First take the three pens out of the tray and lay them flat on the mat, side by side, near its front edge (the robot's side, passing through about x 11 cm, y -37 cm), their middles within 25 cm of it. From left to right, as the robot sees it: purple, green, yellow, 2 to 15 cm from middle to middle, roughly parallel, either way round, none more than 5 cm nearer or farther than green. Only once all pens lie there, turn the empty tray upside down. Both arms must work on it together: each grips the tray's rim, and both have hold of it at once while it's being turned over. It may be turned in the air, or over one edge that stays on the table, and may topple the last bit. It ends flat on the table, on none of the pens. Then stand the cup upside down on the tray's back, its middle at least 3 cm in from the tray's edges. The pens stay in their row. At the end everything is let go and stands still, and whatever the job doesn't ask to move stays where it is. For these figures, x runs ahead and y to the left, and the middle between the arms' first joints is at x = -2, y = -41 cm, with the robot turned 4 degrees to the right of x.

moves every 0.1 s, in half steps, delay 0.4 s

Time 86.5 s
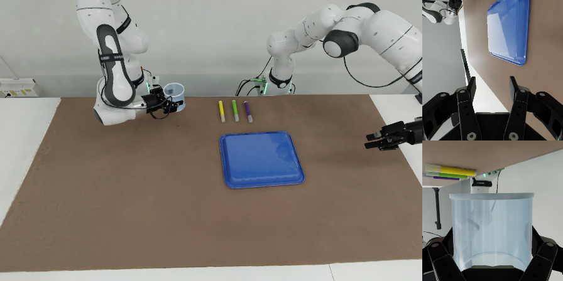C555 R467688445579523556442501581084e399584486 L636667369408540500540592500053e628616457

R599480430418482454490
R603484426416480452490
R603490424416482450490
R602494420416482448490
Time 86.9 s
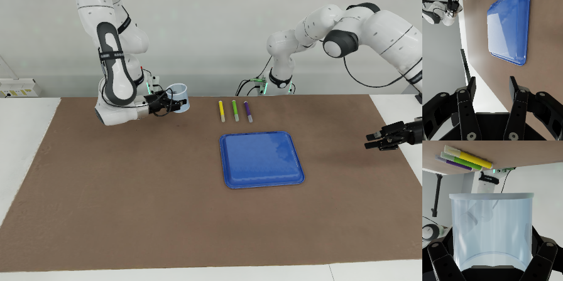C555 R475684439582523553442531576084e400585486 L636667369408540500540592500053e628616457

R602498418416482448490
R604500418416482448490
R606500417416482448490
R608502417416482448490
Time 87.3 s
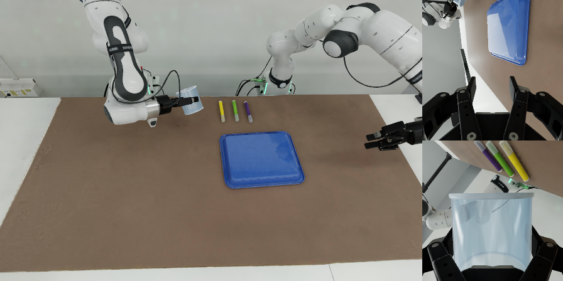C555 R489679430584525549450571549084e403585484 L636667369408540500540592500053e628616457

R608504417416484448490
R610506417416486448490
R610510417416486450490
R610512417416488450490
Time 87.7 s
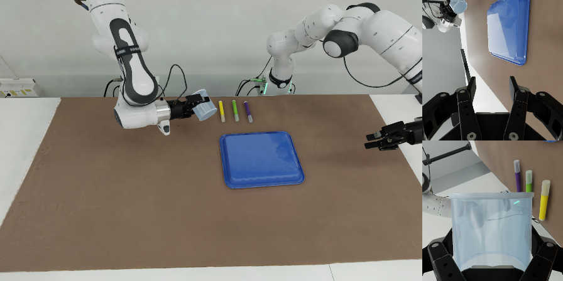C555 R502677420586524544469595510084e405588477 L636667369408540500540592500053e628616457

R612516417414488450490
R612518417414490448490
R614524415414492448490
R614530415414492448490
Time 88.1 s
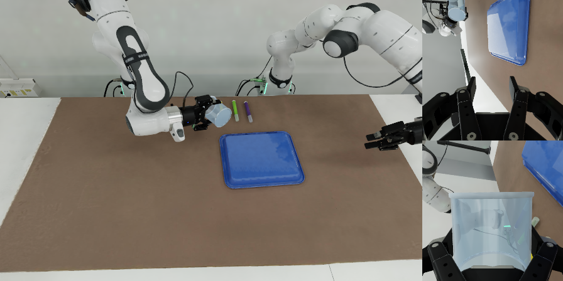C555 R515675409589520540493594467084e408593469 L636667369408540500540592500053e628616457

R614534415416494448490
R614534415416494448490
R616544413416494448490
R616552413414496446490
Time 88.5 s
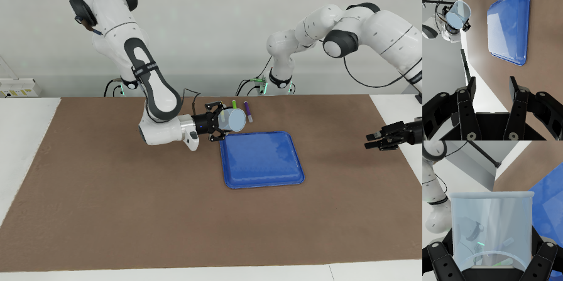C555 R529676399592515537516570431084e412600459 L636667369408540500540592500053e628616457

R601576424430496455490
R585598436444498464490
R560602455465500476490
R541594468479500485490
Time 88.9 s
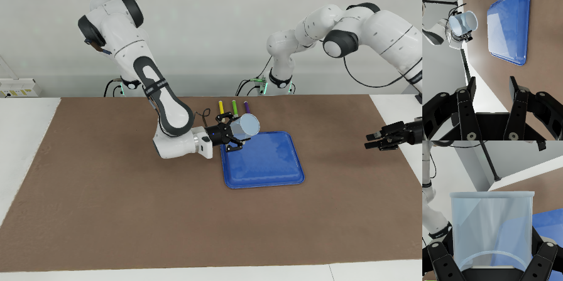C555 R542678390593507535532529410084e418612448 L636667369408540500540592500053e628616457

R527572481486498491490
R521552489490498496490
R518536495492498498490
R518530501492496500490
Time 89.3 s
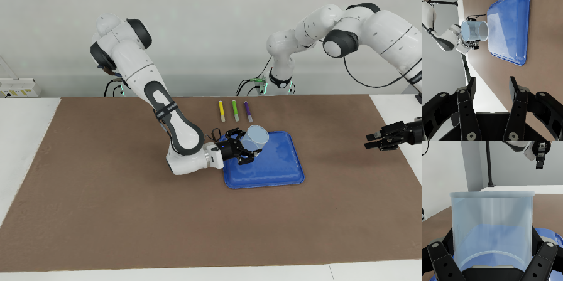C555 R550690383594501535534505406084e423626440 L636667369408540500540592500053e628616457

R518526503492496500490
R518526505492496500490
R516528505492496500490
R514530505494496500490
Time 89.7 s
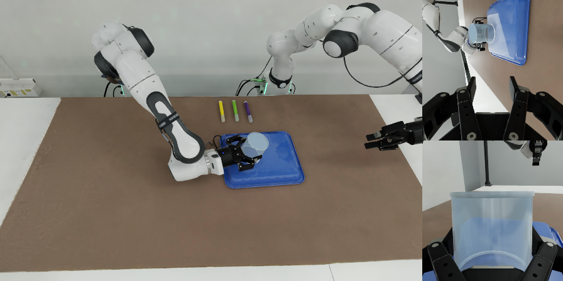C555 R551694381594500534534504406084e424631438 L636667369408540500540592500053e628616457

R514530505494496500490
R514530505494496500490
R514528503494496500490
R514528503494496500490
R514526503494496500490
R512522505494496500490
R510520504494496500490
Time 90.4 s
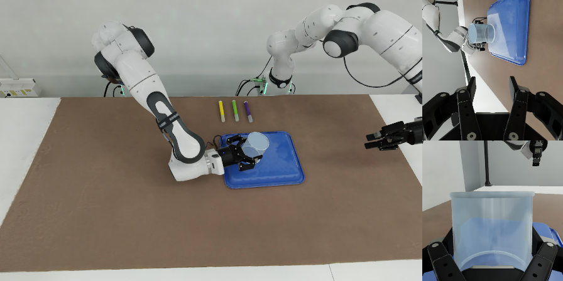C555 R551694381594499534534503406084e424632438 L636667369408540500540592500053e628616457

R508518504494496502490
R508518504494496502490
R508518504494496502490
R508518504494496502490
